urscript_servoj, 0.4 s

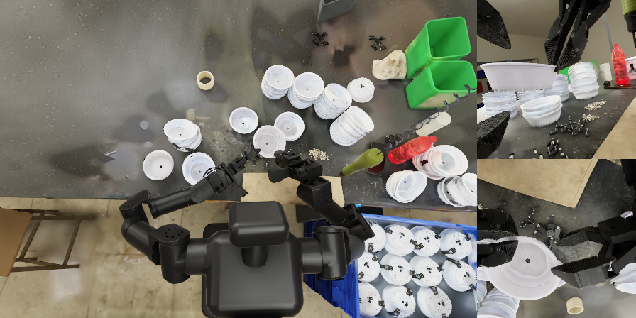R joints -9 -39 24 -149 59 38 91, 391 -136 179, 49 30 -82, 81 18 56, 6. L joints -35 50 -75 -123 -60 18 -2, 433 -66 172, 61 -79 -8, 13 20 -97, 95. Camera 58 48 1215, 30 -1 -95, -2 -100 1
servoj([-0.1490, -0.6823, 0.4218, -2.5997, 1.0286, 0.6637, 1.5887]) # right
rq_move(239) # right
servoj([-0.6028, 0.8732, -1.3016, -2.1406, -1.0520, 0.3227, -0.0276]) # left
rq_move(0) # left

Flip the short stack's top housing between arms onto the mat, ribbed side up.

rq_move(255) # right
servoj([-0.6071, 0.8741, -1.3002, -2.1349, -1.0469, 0.3086, -0.0227]) # left
rq_move(107) # left
